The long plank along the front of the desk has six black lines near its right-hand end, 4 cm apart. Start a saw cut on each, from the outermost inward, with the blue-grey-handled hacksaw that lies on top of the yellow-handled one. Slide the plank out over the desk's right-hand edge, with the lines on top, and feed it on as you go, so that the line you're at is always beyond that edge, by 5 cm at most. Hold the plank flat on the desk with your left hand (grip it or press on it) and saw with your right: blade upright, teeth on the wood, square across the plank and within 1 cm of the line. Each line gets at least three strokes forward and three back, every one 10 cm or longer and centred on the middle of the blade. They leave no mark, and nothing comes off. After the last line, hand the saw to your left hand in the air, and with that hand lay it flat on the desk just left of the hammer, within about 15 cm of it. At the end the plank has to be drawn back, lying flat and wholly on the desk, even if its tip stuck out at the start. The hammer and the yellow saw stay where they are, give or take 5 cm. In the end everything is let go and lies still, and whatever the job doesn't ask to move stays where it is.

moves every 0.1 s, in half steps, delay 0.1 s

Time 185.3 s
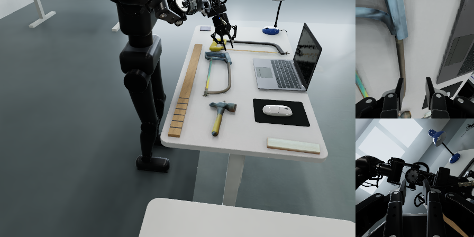C539 R533582559548505587556575465031e464548463 L566649570531583453408539508033e530551643

hold
hold
hold
hold
hold
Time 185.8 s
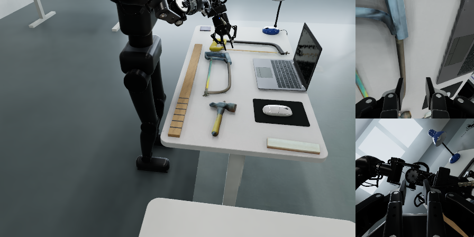C539 R533582559548505587556575465031e464548463 L566649570530583453408539508033e530551643

hold
hold
hold
hold
hold
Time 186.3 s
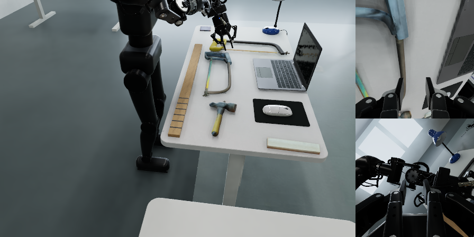C539 R533582559548505587556575465031e464548463 L566649570530583453408538508033e530551643

done
